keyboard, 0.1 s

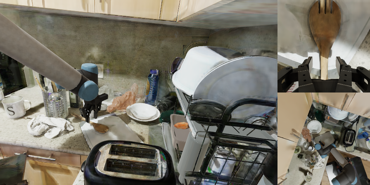R -218 469 679, 0 100 1, -52 0 -85, 45. Camera 519, 4 39 92, 99 -10 0

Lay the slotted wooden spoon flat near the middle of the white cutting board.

-
